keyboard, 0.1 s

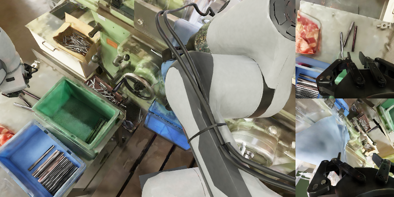R 146 447 344, -12 88 46, -97 -2 -22, 88. L -405 720 348, -18 98 6, 32 1 95, 30. Camera 848, 10 90 42, 99 -11 0

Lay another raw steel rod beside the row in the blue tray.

L> f4 w1 e1
